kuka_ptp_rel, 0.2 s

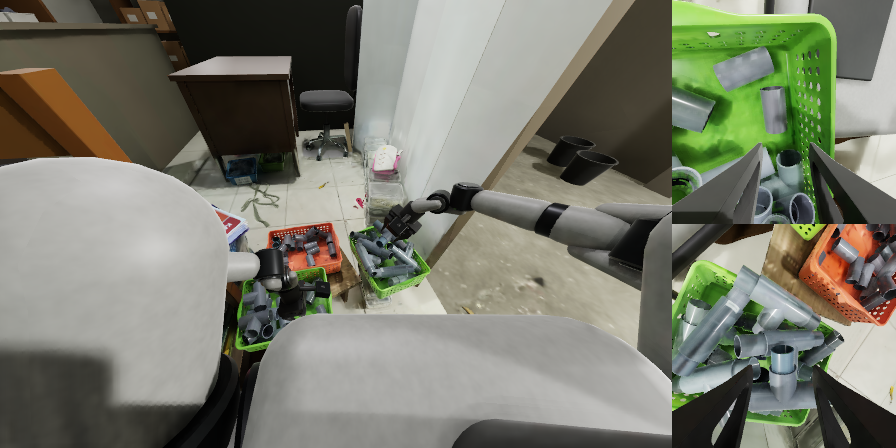R joints -43 53 -53 -95 -18 -25 -59, 485 -127 210, -1 42 -91, 67 68 31, 51. L joints -42 63 -85 -119 11 45 -39, 257 162 96, -27 -18 -95, -95 -10 29, 39. Torso joints 200. Base. Camera 64 60 700, 69 -1 -72, 0 -100 1

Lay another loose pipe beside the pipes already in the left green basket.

R: GRIP(51.7)
L: PTP_REL {A1 -3.37, A2 2.41, A3 0.76, A4 -3.76, A5 2.86, A6 2.11, A7 -0.27}
L: GRIP(39.6)
